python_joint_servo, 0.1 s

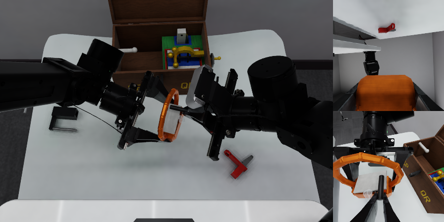R joints 35 69 32 0 -27 -24, 236 -52 191, 32 78 -54, 94 -35 5, 8. L joints -29 106 56 -13 63 -114, 231 -16 152, -31 -87 -39, 94 -35 4, 72. Camera 5 2 691, 43 -2 -90, -5 -100 0
right.servo_j([0.605, 1.207, 0.564, 0.005, -0.475, -0.422])
right.gripper.move(0.008)
left.servo_j([-0.510, 1.849, 0.976, -0.221, 1.104, -1.997])
left.gripper.move(0.072)

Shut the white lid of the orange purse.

right.servo_j([0.603, 1.211, 0.563, -0.011, -0.457, -0.435])
right.gripper.move(0.003)
left.servo_j([-0.510, 1.847, 0.978, -0.214, 1.131, -2.003])
left.gripper.move(0.061)
